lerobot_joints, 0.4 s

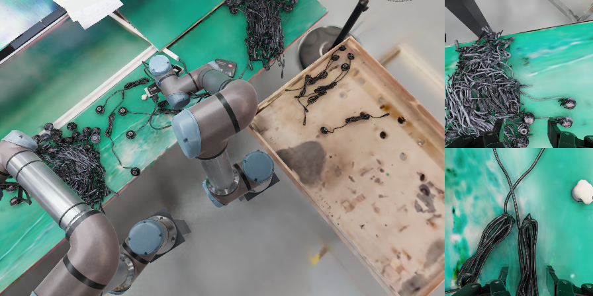R joints 88 -73 123 -140 -89 90, 481 -114 160, 0 0 -100, 100 -3 0, 48. L joints 110 -90 102 -101 -89 20, 408 519 396, -1 0 -100, 0 100 0, 56. Camera -97 -16 1508, 19 -12 -97, -53 -85 0
{"right_j1.pos": 87.7, "right_j2.pos": -73.0, "right_j3.pos": 123.1, "right_j4.pos": -140.4, "right_j5.pos": -89.4, "right_j6.pos": 90.3, "right_grip.pos": 55, "left_j1.pos": 109.6, "left_j2.pos": -90.0, "left_j3.pos": 102.1, "left_j4.pos": -101.3, "left_j5.pos": -89.4, "left_j6.pos": 20.1, "left_grip.pos": 64}

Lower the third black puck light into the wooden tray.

{"right_j1.pos": 87.7, "right_j2.pos": -73.1, "right_j3.pos": 123.2, "right_j4.pos": -140.4, "right_j5.pos": -89.4, "right_j6.pos": 90.3, "right_grip.pos": 9, "left_j1.pos": 109.6, "left_j2.pos": -90.0, "left_j3.pos": 102.1, "left_j4.pos": -101.3, "left_j5.pos": -89.4, "left_j6.pos": 20.1, "left_grip.pos": 64}
